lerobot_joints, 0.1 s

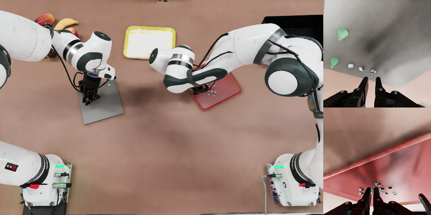R joints 31 51 25 -89 -39 90 -13, 390 -188 24, -6 -70 -71, 100 -6 -3, 8. L joints -18 19 -12 -134 14 117 4, 315 389 42, -42 39 -82, -69 -73 1, 17. Camera -93 15 1045, 35 1 -94, 0 -100 -1
{"right_j1.pos": 30.9, "right_j2.pos": 50.9, "right_j3.pos": 25.5, "right_j4.pos": -88.9, "right_j5.pos": -39.2, "right_j6.pos": 90.0, "right_j7.pos": -13.3, "right_grip.pos": 9, "left_j1.pos": -17.6, "left_j2.pos": 19.4, "left_j3.pos": -11.8, "left_j4.pos": -133.7, "left_j5.pos": 13.7, "left_j6.pos": 117.4, "left_j7.pos": 3.6, "left_grip.pos": 19}

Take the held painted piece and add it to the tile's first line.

{"right_j1.pos": 24.8, "right_j2.pos": 39.2, "right_j3.pos": 31.3, "right_j4.pos": -96.3, "right_j5.pos": -34.0, "right_j6.pos": 96.8, "right_j7.pos": -15.9, "right_grip.pos": 0, "left_j1.pos": -13.7, "left_j2.pos": 16.0, "left_j3.pos": -13.7, "left_j4.pos": -127.3, "left_j5.pos": -1.9, "left_j6.pos": 109.2, "left_j7.pos": 17.7, "left_grip.pos": 19}
